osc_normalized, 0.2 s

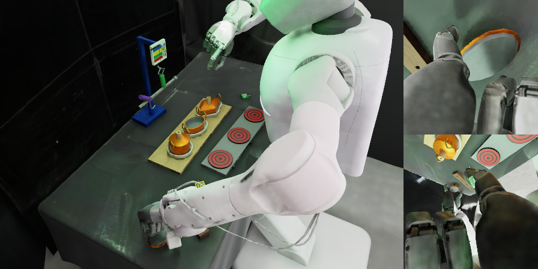R 383 -37 281, 23 41 -88, -25 -85 -46, 31, tips -45 -76 198, -42 -115 198, -24 -79 95, -4 -82 90, 15 -87 80. L 304 516 39, 2 25 -97, 100 -4 1, 92, tips -60 47 196, -60 156 196, -25 78 98, -4 80 93, 15 85 83. Camera -16 879 870, 32 -66 -68, -90 -43 -2

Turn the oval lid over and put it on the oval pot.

[-0.021, 0.034, 0.065, 0.062, 0.004, 0.011, 0.28, 0.000, 0.000, 0.000, 0.000, 0.000, 0.000, 0.000, 0.000, 0.000, 0.000, 0.000, 0.000, 0.000, 0.000, 0.000, 0.000, 0.000, 0.000, 0.000, 0.000, 0.000, -0.99, 0.000, 0.000, 0.000, 0.000, 0.000, 0.000, 0.000, 0.000, 0.000, 0.000, 0.000, 0.000, 0.000, 0.000, 0.000]
